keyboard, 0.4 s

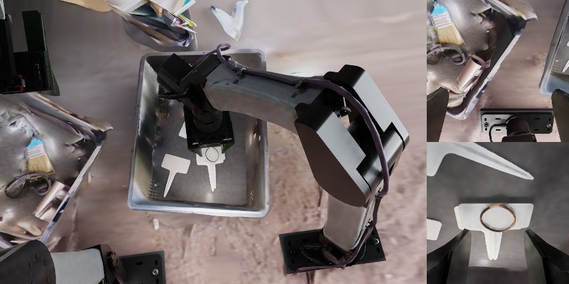R -5 666 251, 1 100 7, 99 -2 13, 45. L -283 396 243, -6 90 43, 99 1 11, 87. Camera 720, 0 93 37, 100 0 0

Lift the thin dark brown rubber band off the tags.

R> d1 f9 s1 x1
